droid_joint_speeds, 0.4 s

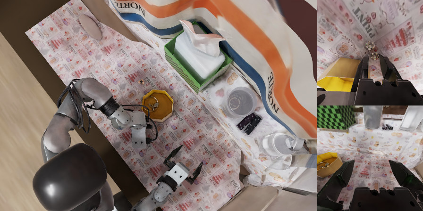R joints -3 -4 2 -39 2 40 11, 304 -125 122, 94 21 -28, 21 -98 0, 82. L joints -80 46 -92 -17 2 46 -61, 229 78 14, -1 1 -100, -83 56 1, 24. Camera 214 -62 1072, 11 15 -98, 80 -60 0

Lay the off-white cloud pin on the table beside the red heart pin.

[0.00, 0.00, 0.00, 0.00, 0.00, 0.00, 0.00, 0.00, -0.23, 0.14, 0.12, -0.30, -0.09, 0.16, -0.23, 0.72]
